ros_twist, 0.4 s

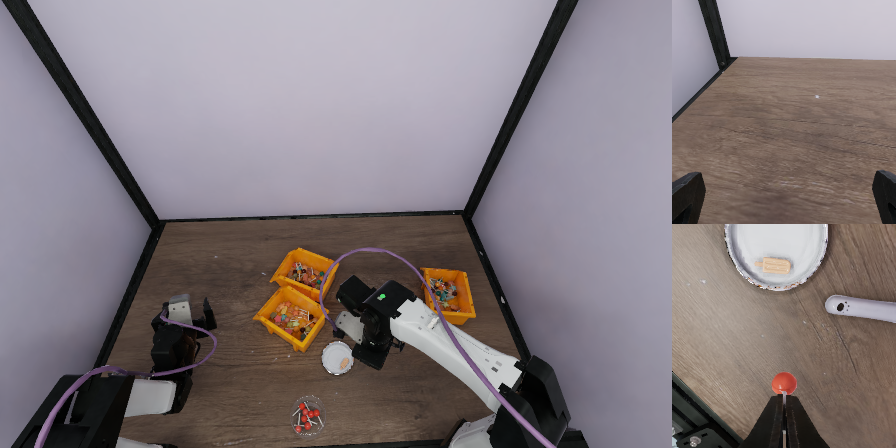R 200 -135 128, -1 2 -100, 86 -52 -2, 1. L 361 330 97, 95 20 -23, 20 -98 -5, 87. Camera -55 -30 873, 66 -5 -75, -5 -100 1

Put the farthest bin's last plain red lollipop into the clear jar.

right_twist: {linear: {x: -0.134, y: 0.208, z: -0.018}, angular: {x: 0.02, y: -0.02, z: 0.50}}
right_gripper: {position: 0.000}
left_twist: {linear: {x: 0.000, y: 0.000, z: 0.000}, angular: {x: 0.00, y: 0.00, z: 0.00}}
left_gripper: {position: 0.088}
